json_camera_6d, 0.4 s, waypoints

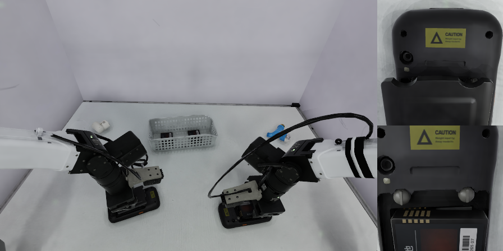R 185 237 575, -20 70 69, -15 -71 68, 50. L -175 212 577, 11 66 75, 36 68 -64, 57. Camera 589, 2 -76 -65
{"right": {"position": [0.185, 0.237, 0.575], "rotation": [-0.968, -0.038, -0.249, -0.149, -0.714, 0.684], "gripper": 0.050}, "left": {"position": [-0.175, 0.212, 0.577], "rotation": [0.927, -0.336, 0.164, 0.359, 0.676, -0.644], "gripper": 0.057}}

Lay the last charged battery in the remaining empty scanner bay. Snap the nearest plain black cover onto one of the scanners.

{"right": {"position": [0.188, 0.239, 0.572], "rotation": [-0.972, -0.027, -0.235, -0.150, -0.699, 0.699], "gripper": 0.038}, "left": {"position": [-0.178, 0.220, 0.579], "rotation": [0.928, -0.335, 0.166, 0.359, 0.675, -0.645], "gripper": 0.046}}
